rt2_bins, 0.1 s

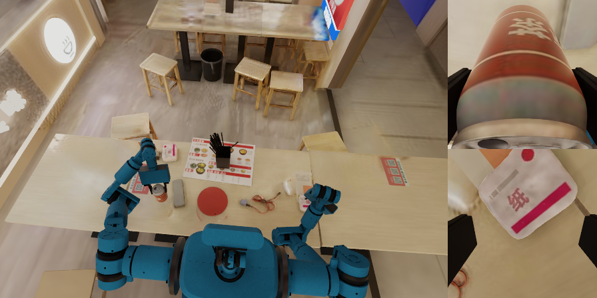R 398 -426 116, 27 -2 -96, -63 -76 -16, 72. L 385 392 140, -37 -8 -93, 21 -98 0, 66. Camera -110 19 1351, 55 4 -84, 9 -100 1

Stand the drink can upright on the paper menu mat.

0 128 128 128 128 128 128 0 128 129 128 129 128 128 59
